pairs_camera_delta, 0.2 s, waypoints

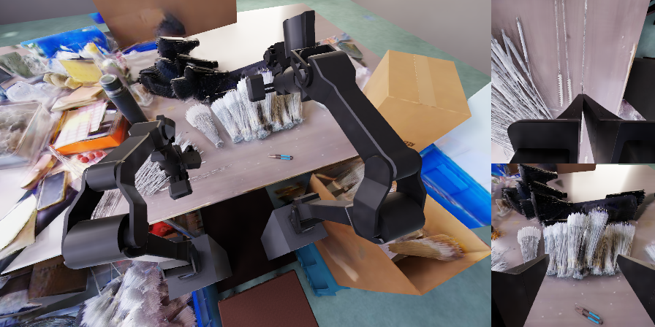R 79 -234 525, -23 -32 92, 95 -27 14, 86. L -220 59 614, 1 53 85, 38 78 -50, 0. Camera 621, -1 -52 -85

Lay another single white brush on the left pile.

R: position x=+0 y=+0 z=-1 rotation rx=+0.1 ry=+0.0 rz=+0.0 | L: position x=-110 y=+15 z=-32 rotation rx=-0.4 ry=-13.8 rz=-22.8
